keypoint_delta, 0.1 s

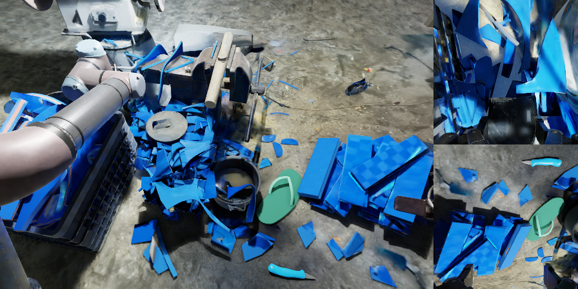R 402 450 154, 9 89 45, -98 -1 21, 88. L -385 740 635, 0 100 -1, 39 1 92, 60. Camera 857, 0 83 56, 100 -1 0

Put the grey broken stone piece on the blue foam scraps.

L500482501505501510496501490
